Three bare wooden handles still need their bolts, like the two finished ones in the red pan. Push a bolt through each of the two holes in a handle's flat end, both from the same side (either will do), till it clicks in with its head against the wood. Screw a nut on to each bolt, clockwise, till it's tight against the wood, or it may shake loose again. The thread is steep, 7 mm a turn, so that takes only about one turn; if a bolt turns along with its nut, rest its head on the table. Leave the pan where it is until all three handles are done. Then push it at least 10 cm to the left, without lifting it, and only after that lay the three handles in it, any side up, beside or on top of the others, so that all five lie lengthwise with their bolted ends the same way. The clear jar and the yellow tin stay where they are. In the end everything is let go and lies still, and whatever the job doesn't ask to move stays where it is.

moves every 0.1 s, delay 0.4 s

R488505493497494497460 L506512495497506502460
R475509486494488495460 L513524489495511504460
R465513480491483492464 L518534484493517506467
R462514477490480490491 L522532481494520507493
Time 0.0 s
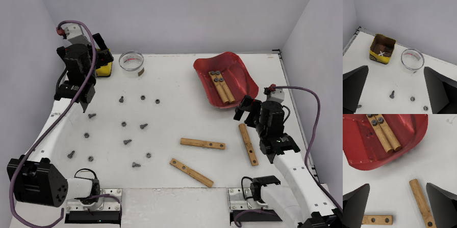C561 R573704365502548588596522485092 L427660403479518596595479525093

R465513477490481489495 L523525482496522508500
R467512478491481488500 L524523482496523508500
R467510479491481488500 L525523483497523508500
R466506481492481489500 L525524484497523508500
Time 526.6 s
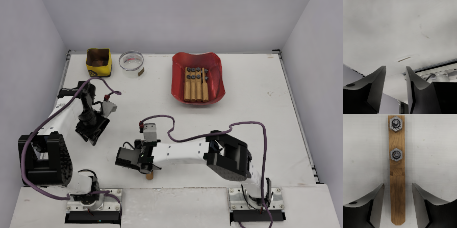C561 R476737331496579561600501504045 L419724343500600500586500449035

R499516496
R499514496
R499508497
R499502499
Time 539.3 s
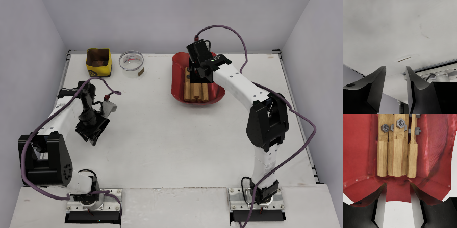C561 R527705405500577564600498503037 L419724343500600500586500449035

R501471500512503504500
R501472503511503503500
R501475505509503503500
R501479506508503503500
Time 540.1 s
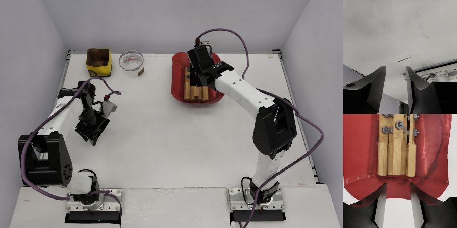C561 R527704402500573568600498502037 L419724343500600500586500449035

R501486504505502502500
R501493502503501501500
R500499502
R500502500
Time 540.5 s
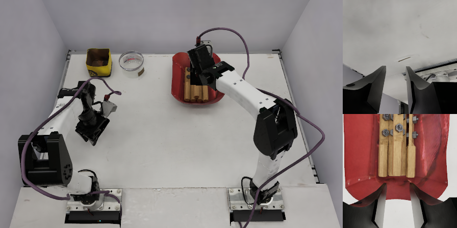C561 R528701403500570571600499500037 L419724343500600500586500449035

R500504499
R500504499
R500504499
R500503499
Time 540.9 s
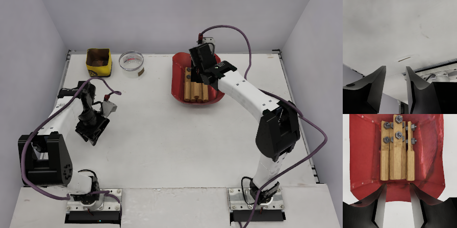C561 R528698404500568574600500499037 L419724343500600500586500449035

R500503499
R500503499
R500503499
R500502500
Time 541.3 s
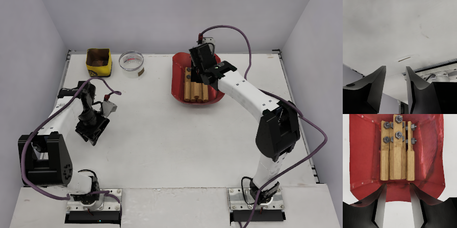C561 R528698404500568574600500499037 L419724343500600500586500449035

hold
hold
hold
hold
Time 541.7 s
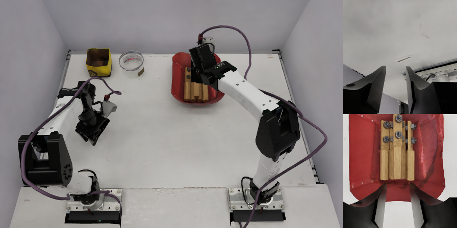C561 R528698404501568574600500499037 L419724343500600500586500449035

hold
hold
hold
hold
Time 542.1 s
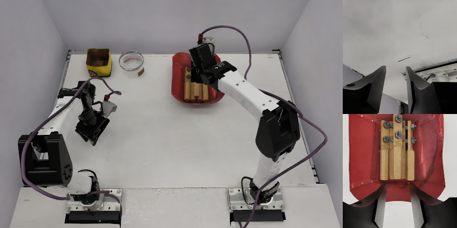C561 R528698404501568574600500499037 L419724343500600500586500449035

done
